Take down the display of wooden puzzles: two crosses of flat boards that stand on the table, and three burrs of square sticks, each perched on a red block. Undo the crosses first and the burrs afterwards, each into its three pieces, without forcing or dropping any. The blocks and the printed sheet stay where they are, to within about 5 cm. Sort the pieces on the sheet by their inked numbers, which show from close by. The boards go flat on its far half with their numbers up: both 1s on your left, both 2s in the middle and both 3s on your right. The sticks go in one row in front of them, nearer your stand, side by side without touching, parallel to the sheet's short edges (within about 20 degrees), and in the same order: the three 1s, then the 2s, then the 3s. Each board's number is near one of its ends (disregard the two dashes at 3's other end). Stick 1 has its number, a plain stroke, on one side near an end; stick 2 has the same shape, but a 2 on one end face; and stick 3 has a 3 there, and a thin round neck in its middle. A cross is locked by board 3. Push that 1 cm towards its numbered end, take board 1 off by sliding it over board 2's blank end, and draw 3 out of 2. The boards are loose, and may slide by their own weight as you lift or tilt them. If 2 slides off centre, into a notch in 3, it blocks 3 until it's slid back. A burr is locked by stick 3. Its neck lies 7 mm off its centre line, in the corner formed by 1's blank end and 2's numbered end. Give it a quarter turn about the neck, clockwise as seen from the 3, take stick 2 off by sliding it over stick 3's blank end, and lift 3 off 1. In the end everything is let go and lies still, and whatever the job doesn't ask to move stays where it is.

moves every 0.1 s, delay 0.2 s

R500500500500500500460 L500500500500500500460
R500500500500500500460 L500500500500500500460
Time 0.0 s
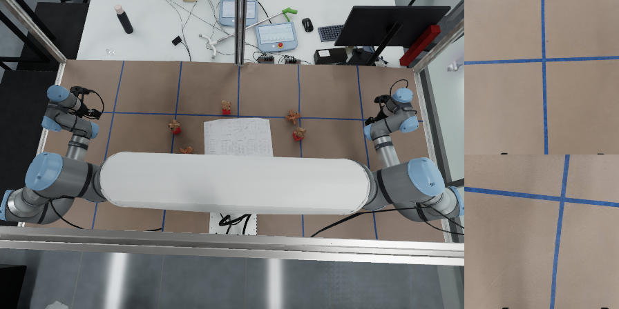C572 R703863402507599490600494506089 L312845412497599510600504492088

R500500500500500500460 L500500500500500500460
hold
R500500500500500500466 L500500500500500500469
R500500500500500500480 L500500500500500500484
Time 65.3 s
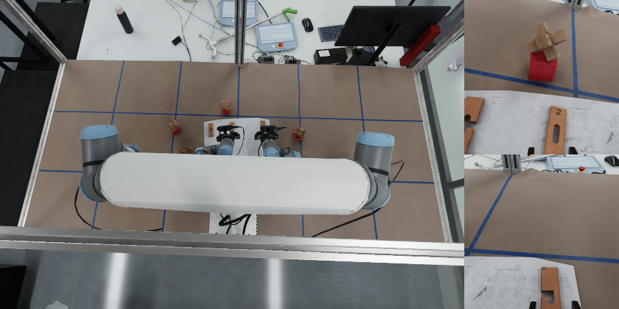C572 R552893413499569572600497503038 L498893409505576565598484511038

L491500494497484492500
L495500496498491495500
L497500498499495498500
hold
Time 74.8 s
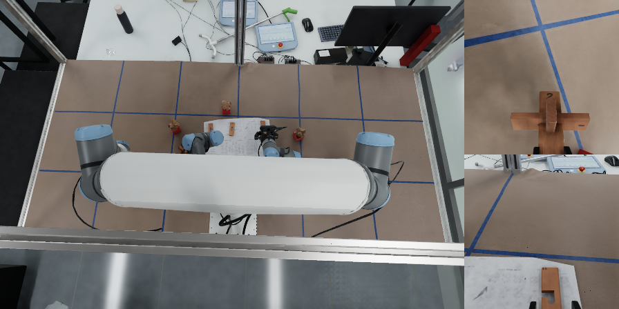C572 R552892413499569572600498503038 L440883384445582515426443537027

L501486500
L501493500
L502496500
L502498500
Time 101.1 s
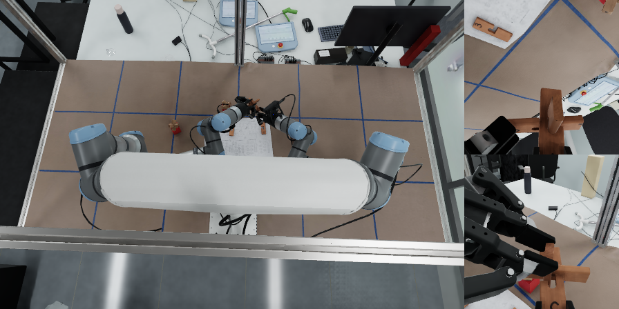C572 R537840420450559563577497564027 L531830427552558563436478573028

L498500496
L498500496
L498500496
L499500497
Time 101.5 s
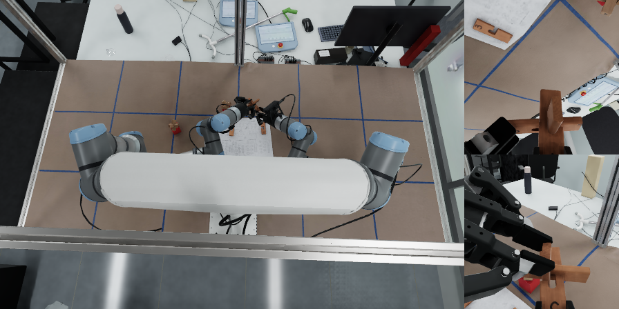C572 R537840420450559563577497564027 L530830426552558563436478573028

L500500497
L501500498
L501500498
L501500498
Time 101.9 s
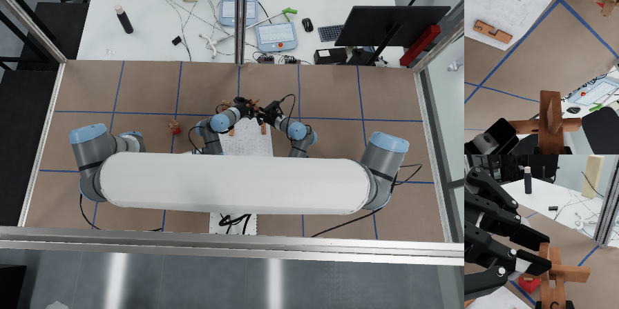C572 R537840420450559563577497564027 L529830426552558563436478573028

L501500498
L501500499
hold
L498501496
L495501494
L492501492
L490501490
L489501489
L488502489
L488502489
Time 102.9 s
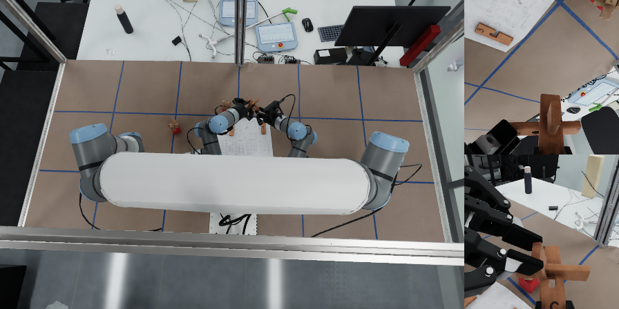C572 R537840420450559563577497564027 L528830424552558563435478573028

L488501490
L489501491
L489501491
L490501492
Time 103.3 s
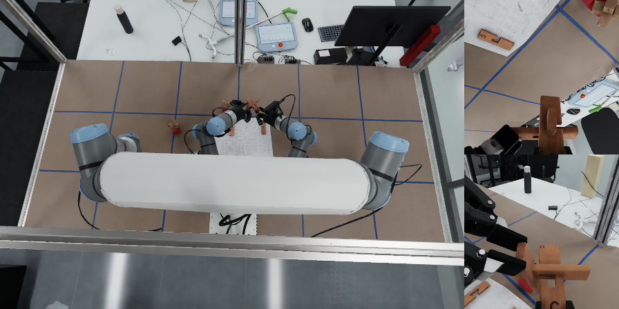C572 R538841420450559563577497564027 L525830421552558563436478573028

L491501492
L492501493
L493500494
L494500495
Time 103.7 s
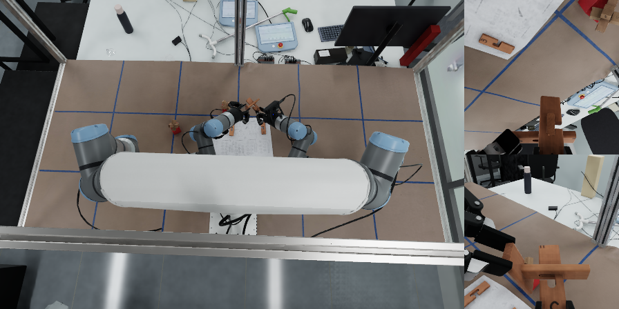C572 R538840420450559563577497564027 L522830419552558563436478573028

L494500495
L495500496
L495500496
L496500496
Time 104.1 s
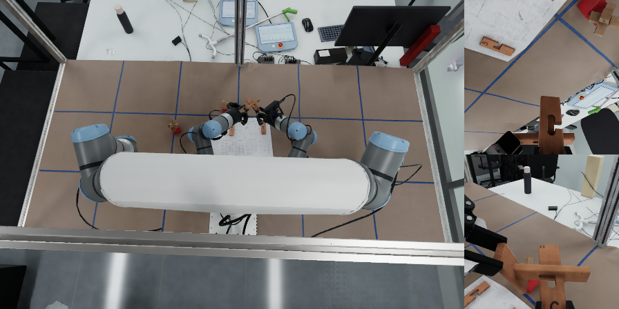C572 R538840420450559563577497564027 L521830418552558563436478573028

L496501497
L496501497
L496501497
L497500497
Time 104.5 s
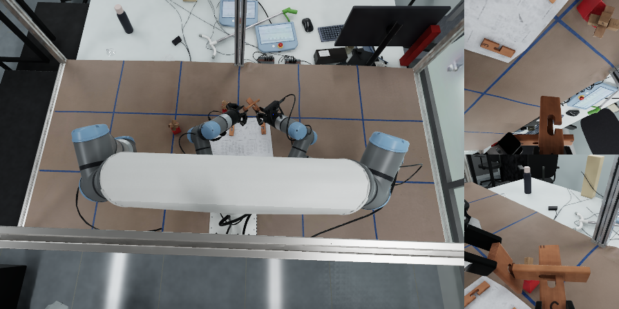C572 R538840420450559563577497564027 L520830417552558563436478573028

L497500497
L497500498
L497500498
L497500498
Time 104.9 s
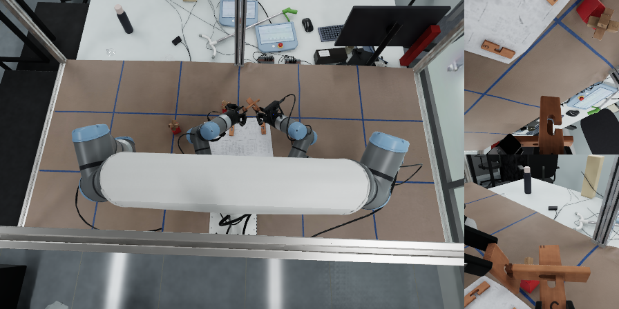C572 R538840420450559563577497564027 L519830417552558563436478573028

L497500498
L497500498
L498500498
L498501499
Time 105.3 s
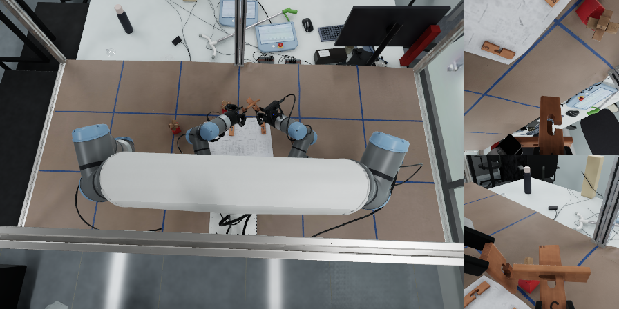C572 R538840420450559563577497564027 L518830416552558563436478573028

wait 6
L499503500501501503490
L498508501503503506490
L496515501505505510490
L494522501507507515490
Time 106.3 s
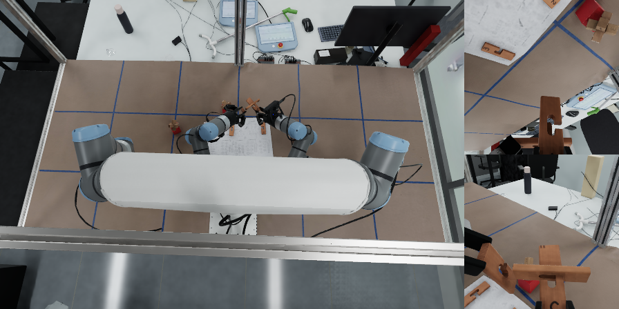C572 R538840420450559563577497564027 L517831416552558563436478573028

L491530502509509519490
L489536502511511523490
L487541502512513527490
L485545501513515531490
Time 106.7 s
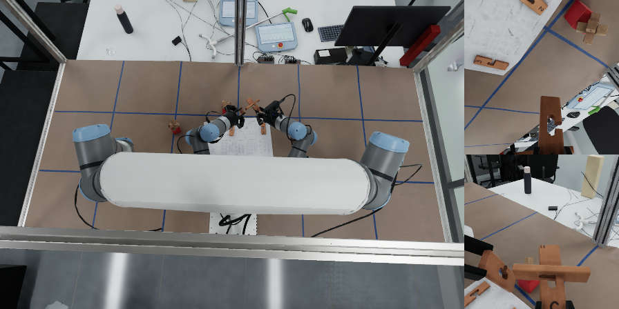C572 R538840420450559563577497564027 L516835416549560564443467575028

L483549501514517535490
L481552500515519538490
L479555499515521540490
L477557498515522542490
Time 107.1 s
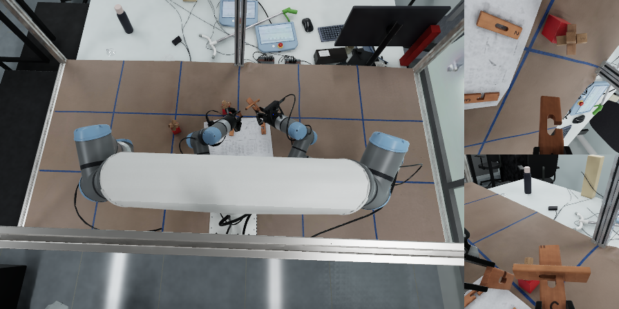C572 R538840420450559563577497564027 L513845416542563566462446575028

L475558497515524544490
L473558496514525546490
L472558495513526547490
L471557494512527548490
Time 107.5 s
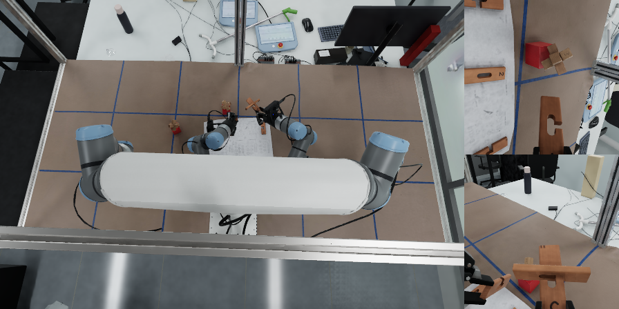C572 R538840420450559563577497564027 L508858416532566568497429570028

L471556493511527548490
L470554492510527547490
L470552492509527547490
L471549491508527545490
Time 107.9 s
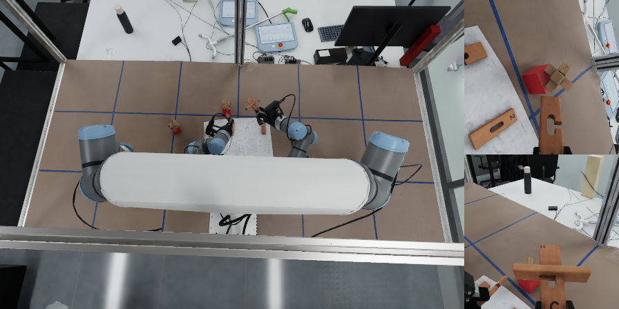C572 R538840420450559563577497564027 L501871415522568570539428557028

L471546491507526544490
L472543491506525542490
L474539491505524540490
L476536492504522537490
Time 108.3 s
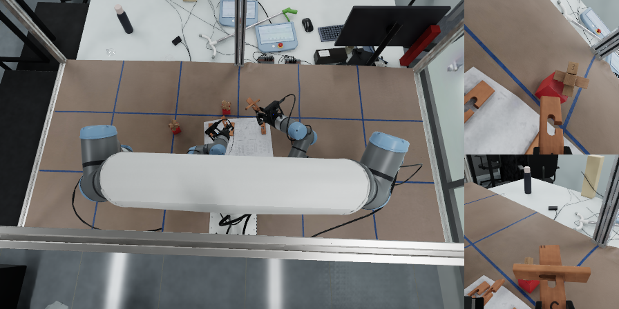C572 R538840420450559563577497564027 L494883413512568573574445539028

L478532492503520533490
L480527493502517529490
L483523494502514525490
L486518495501511520490
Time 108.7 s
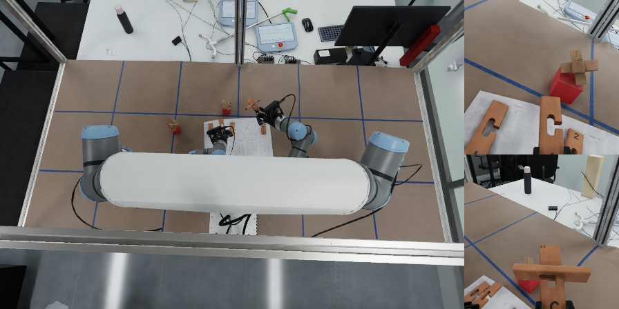C572 R538840420450559563577497564027 L489891412506567574592467522028

L490513496501508515490
L493509498500505509490
L496506499500503506490
L497504499500502503490
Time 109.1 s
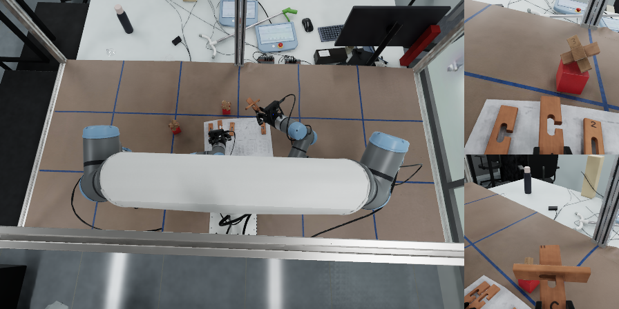C572 R538840420450559563577497564027 L485896410501566575599486510028

L498503500
L499502500
hold
hold
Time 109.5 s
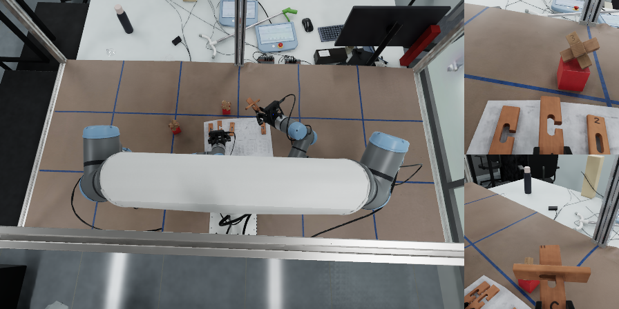C572 R538840420450559563577497564027 L484897410501566575599490508028

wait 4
L500505500
L500511500
L499517500500501501490
L500518500
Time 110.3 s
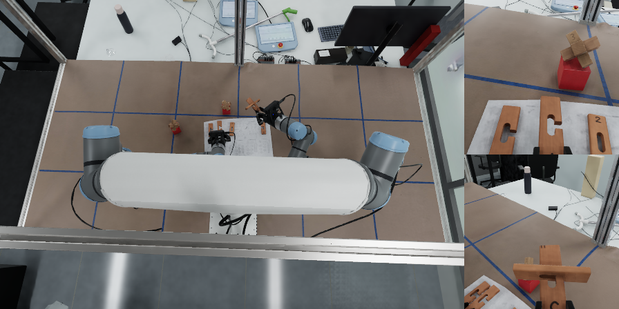C572 R538840420450559563577497564027 L484897410500566575599490508028

L500518500
L501516500
L501512500
L501509500
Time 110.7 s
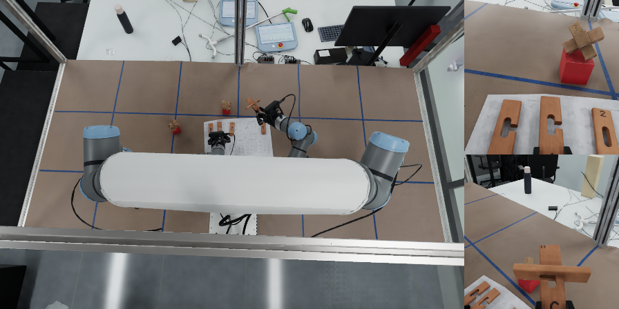C572 R538840420450559563577497564027 L484902410500566575599491507028

L501505500
L501503500
L501501500500500500514
L501500500500500500511
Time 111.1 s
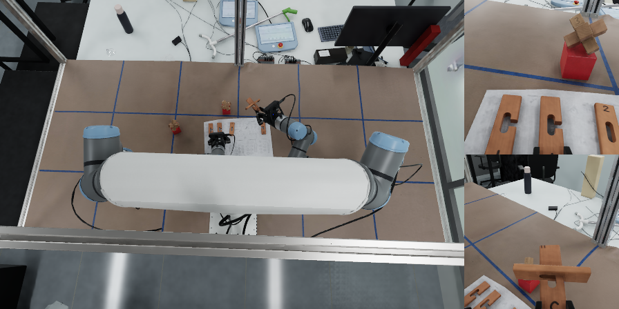C572 R538840420450559563577497564027 L484904410500566575599491507028

L501499500500500500511
L501498500500500500511
L500494500500500500507
L500491500
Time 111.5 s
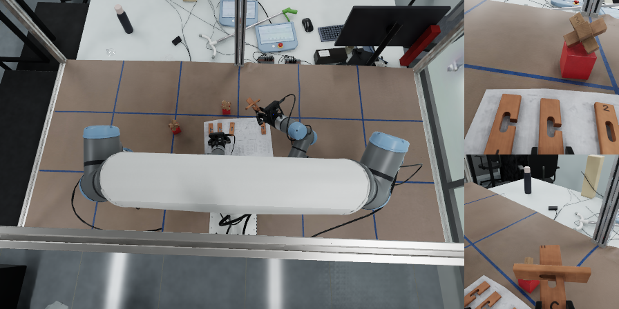C572 R538840420450559563577497564027 L484904410500566575599491507035

L500483500
L500477500
L499470500
L498465501
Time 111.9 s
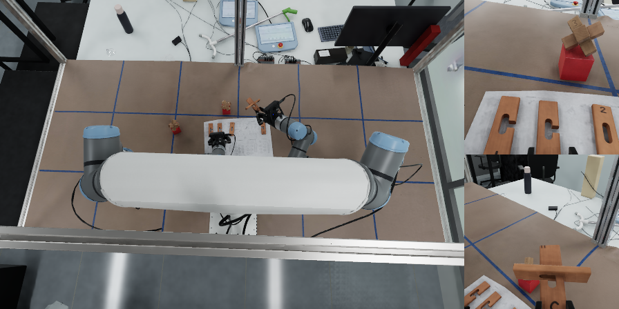C572 R538840420450559563577497564027 L484902410501566575599491507038

L498472501
L498480501
L498488501
L498494501
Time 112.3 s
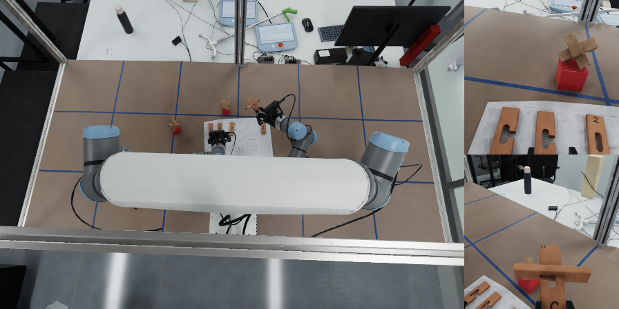C572 R538840420450559563577497564027 L485895410501566575599491507038

L498497501
L498498501
hold
hold
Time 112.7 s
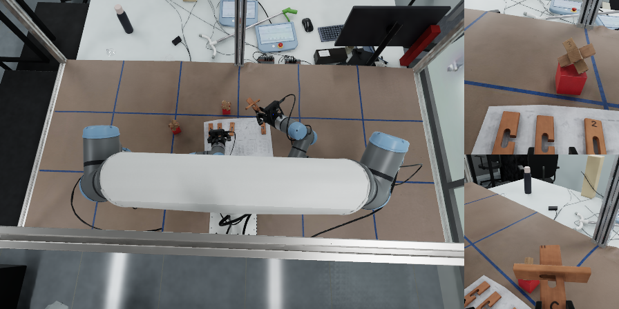C572 R538840420450559563577497564027 L484893410501566575599491507038

hold
R503498493499497500490
R511494475497491501490
R521487452496482503490
R530478430495474504490
